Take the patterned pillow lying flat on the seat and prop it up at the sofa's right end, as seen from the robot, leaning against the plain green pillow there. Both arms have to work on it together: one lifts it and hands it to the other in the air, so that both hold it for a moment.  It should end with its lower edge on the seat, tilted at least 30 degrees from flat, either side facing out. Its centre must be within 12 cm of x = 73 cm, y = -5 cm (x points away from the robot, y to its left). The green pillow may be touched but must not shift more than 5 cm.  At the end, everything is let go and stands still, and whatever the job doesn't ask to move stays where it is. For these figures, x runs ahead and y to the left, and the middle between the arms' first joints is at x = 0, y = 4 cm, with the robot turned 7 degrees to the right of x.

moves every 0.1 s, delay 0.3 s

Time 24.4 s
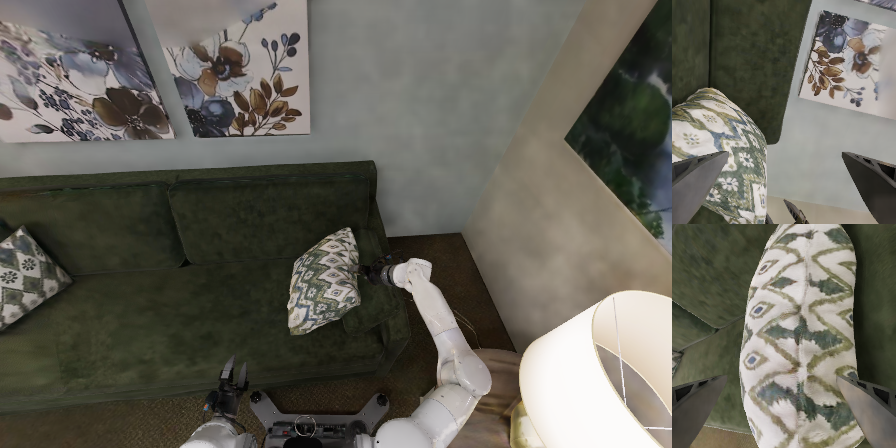C549 R526770419444570545578563499086e586720310 L423784344512497599479402500086e426740207

R509506500 L497511496497499501500
R508505500 L497511496497500501500
R508506500 L498511496497500501500
R509506501 L497511496497499501500
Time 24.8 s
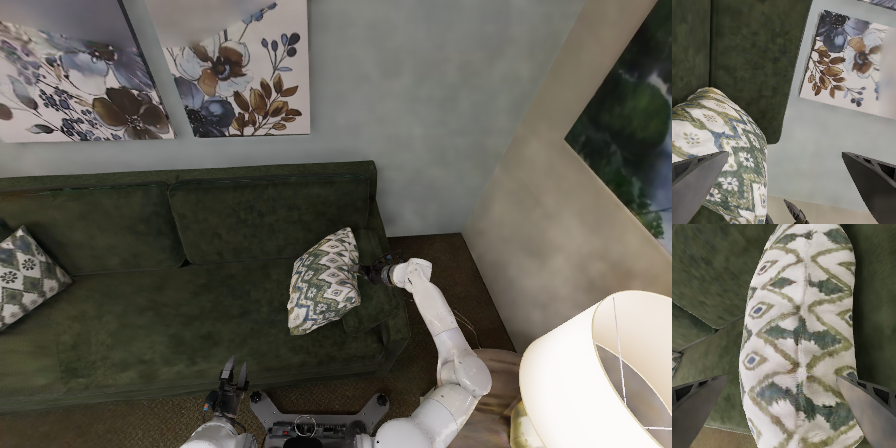C549 R526770419444570545578563499086e586720310 L423784344511497599479402500086e426740207

R509506501 L497511497497499501500
R509506500 L498511497497500501500
R508506500 L498511497496500501500
R508506500 L498511497496500501500
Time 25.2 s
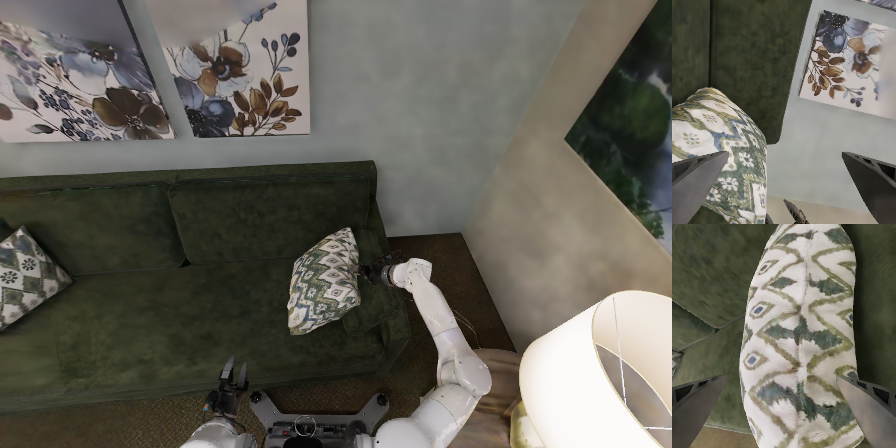C549 R526770419444570545578563499086e586720310 L423784344511497599479402499086e426740207

R509506501 L497510496497499501500
R509506501 L497511496497499501500
R509506500 L497511496497500501500
R508506500 L497512496497500501500
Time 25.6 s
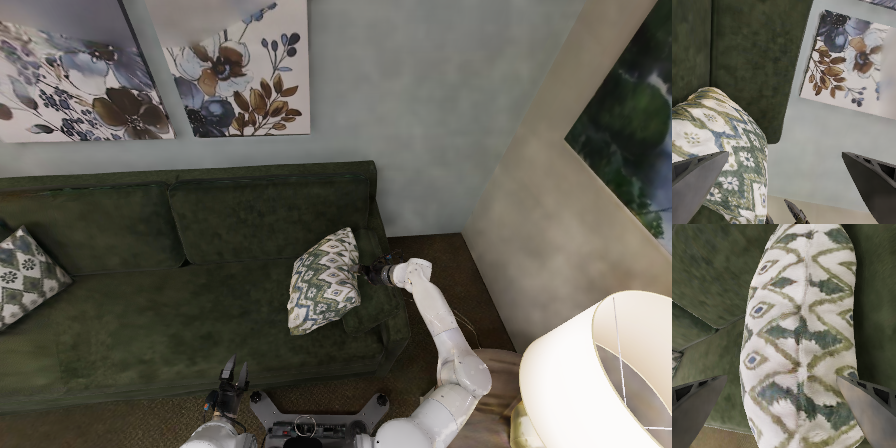C549 R526770419444570545578563499086e586720310 L423784344512497599479402500086e426740207

R508506500 L497511496497500501500
R508506501 L497511497497499501500
R508506501 L497510497497499501500
R509506500 L497510497497500501500
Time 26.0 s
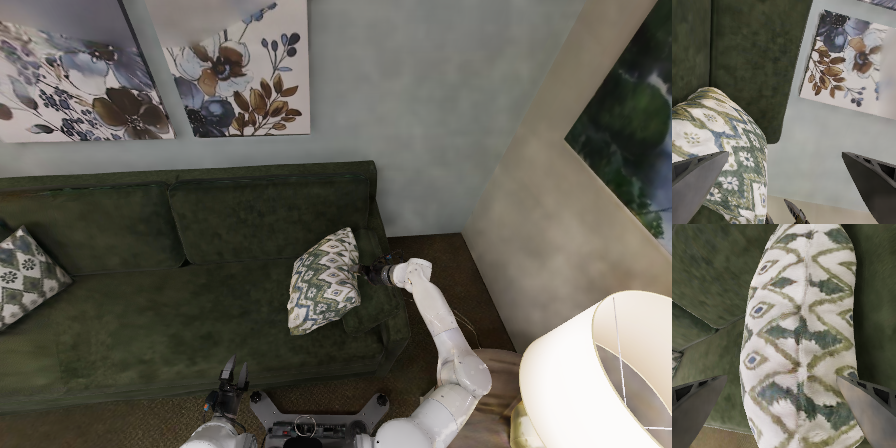C549 R526770419444570545578563499086e586720310 L423784344512497599478402500086e426740207

R508506500 L498510497497500501500
R508506501 L497511497497500501500
R509506501 L497511497497499501500
R509506501 L497511497497499501500
R508506500 L497510497497499501500
R508506500 L498510497497500501500
R508506500 L498510497497500501500
R509506501 L498510496497500501500
R509506501 L498510496497500501500
R507505500 L498511497497500501500
R505504500 L497511497497500501500
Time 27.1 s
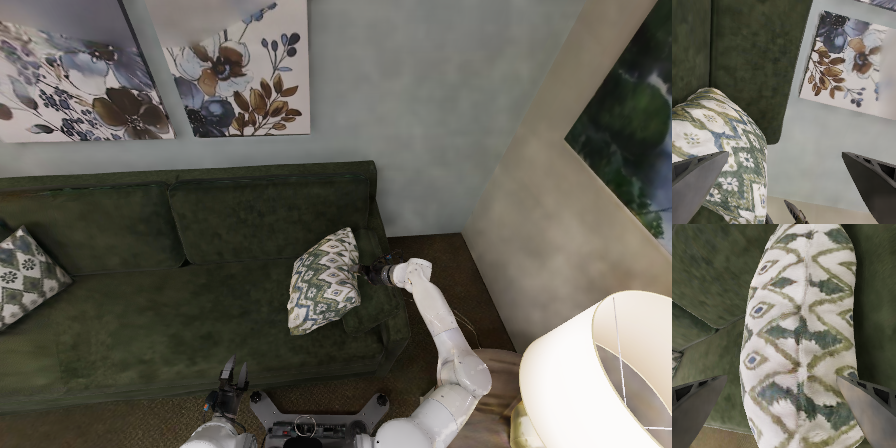C549 R527770419444570545578563499086e586720310 L423784344512497599478402500086e426740207

R506504500 L497511497497499501500
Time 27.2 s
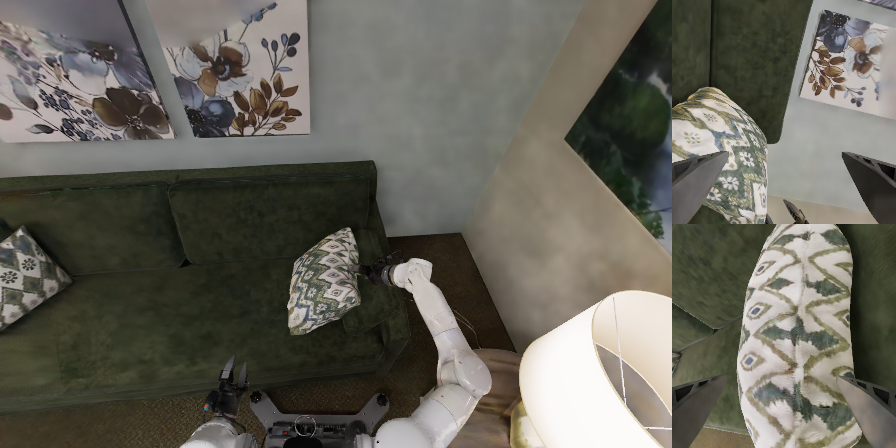C549 R527770419444570545578563499086e586720310 L423784344512497599478402500086e426740207

done
